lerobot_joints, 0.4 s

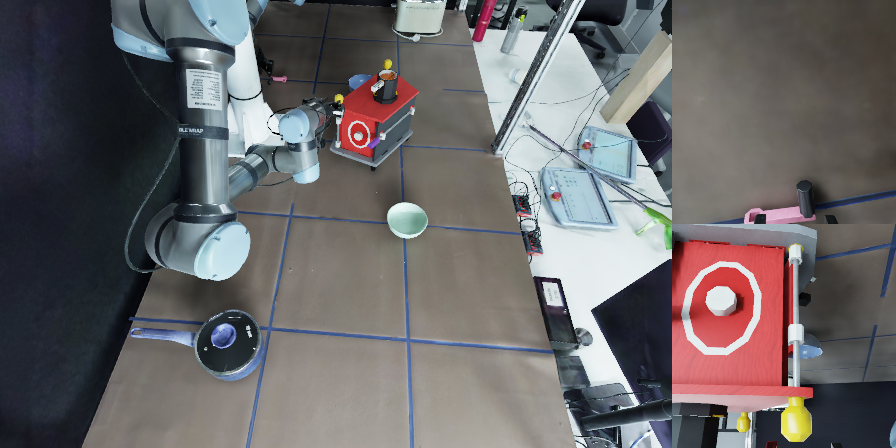R joints 26 -89 115 -6 98 194, 328 -146 294, 26 88 -39, -96 28 0, 39. L joints 23 -102 -133 -52 -75 -8, -6 311 92, 14 42 -90, -96 28 -1, 41. Camera 404 -1125 1024, -3 57 -82, 100 7 1
{"right_j1.pos": 25.8, "right_j2.pos": -89.0, "right_j3.pos": 115.0, "right_j4.pos": -6.5, "right_j5.pos": 98.5, "right_j6.pos": 194.5, "right_grip.pos": 45, "left_j1.pos": 22.6, "left_j2.pos": -101.8, "left_j3.pos": -133.1, "left_j4.pos": -51.9, "left_j5.pos": -74.5, "left_j6.pos": -8.0, "left_grip.pos": 47}

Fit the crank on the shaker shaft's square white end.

{"right_j1.pos": 25.8, "right_j2.pos": -89.0, "right_j3.pos": 115.0, "right_j4.pos": -6.5, "right_j5.pos": 98.5, "right_j6.pos": 194.5, "right_grip.pos": 45, "left_j1.pos": 22.9, "left_j2.pos": -102.7, "left_j3.pos": -131.7, "left_j4.pos": -49.9, "left_j5.pos": -75.7, "left_j6.pos": -12.1, "left_grip.pos": 47}
